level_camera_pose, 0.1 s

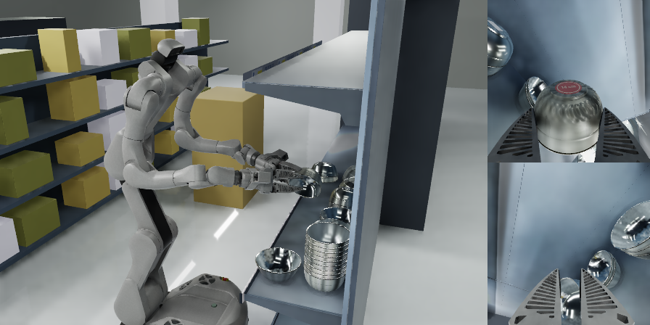R 216 665 1588, 96 17 20, -5 87 -48, 37. L 243 712 1733, 70 11 -71, -24 -90 -37, 118. Base. Camera 898, 0 34 94, 100 0 0
R554666647596517520495587452037 L561678683570511429476410463118 B500500500

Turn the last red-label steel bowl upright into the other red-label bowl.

R554664653598509518496597475038 L559678680572506431489403480096
